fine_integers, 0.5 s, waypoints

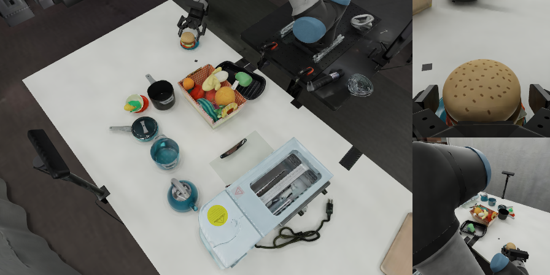R 400 -470 43, 80 37 -48, 42 -91 0, 85. Camera 1043 380 1018, -30 -33 -89, -74 67 0
39985,-47006,4326,-24641,-5458,-14698,8464

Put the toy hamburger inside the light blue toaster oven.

40302,-46750,4072,-24625,-5446,-14682,2396
